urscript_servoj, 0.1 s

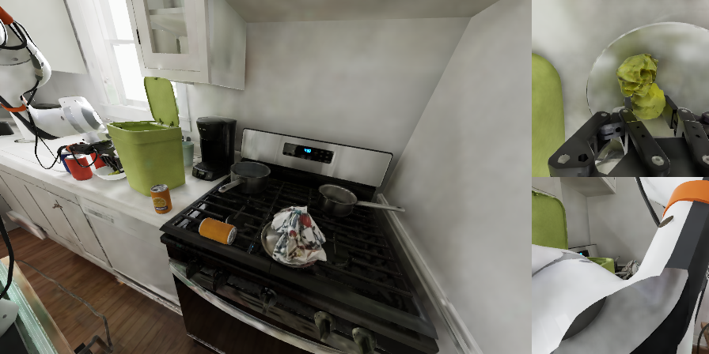R joints 26 22 17 -117 -29 137 56, 470 386 24, 17 -11 -98, -12 98 -13, 40. Camera 139 -589 438, 82 37 -44, 46 -88 10
servoj([0.4539, 0.3774, 0.2981, -2.0359, -0.4996, 2.3881, 0.9736])
rq_move(140)

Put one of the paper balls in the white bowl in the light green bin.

servoj([0.4448, 0.3179, 0.3182, -2.0358, -0.4543, 2.3309, 0.9391])
rq_move(254)
